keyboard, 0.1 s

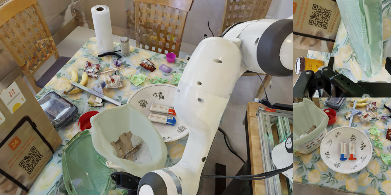R -163 755 216, -73 55 40, 62 78 8, 86. Camera 902, 0 76 65, 100 0 0

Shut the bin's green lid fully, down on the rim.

> a2 f2 w1 x1
